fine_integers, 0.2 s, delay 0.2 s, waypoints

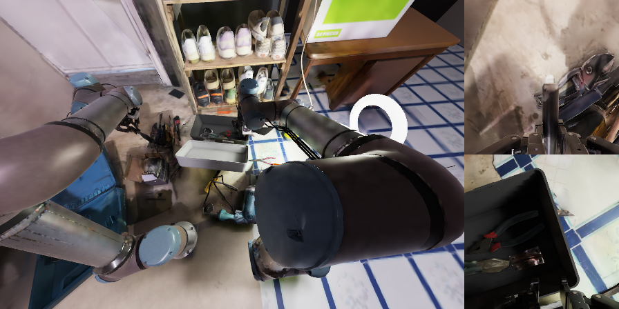R 554 -25 146, 3 4 -100, -39 -92 -5, 28. L 537 603 172, 0 0 -100, 87 -49 0, 20. Camera 77 -3 770, 47 5 -88, 5 -100 -3
55445,-2499,14572,-30291,6232,-269,2751,53730,60327,17206,27120,15858,-54,1988

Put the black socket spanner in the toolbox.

50669,-8188,13356,-27721,12337,856,2812,53751,60317,17182,27199,15880,-53,26
